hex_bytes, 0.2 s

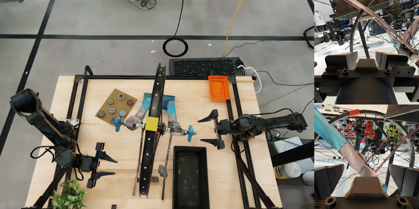R 209 858 266, -100 4 -8, 8 7 -99, 80. L -174 831 99, 99 1 -17, 17 -23 96, 38. Camera 1033, 1 91 42, 100 -1 0

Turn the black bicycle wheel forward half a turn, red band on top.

800800800800800800000779688A127C18118B784D
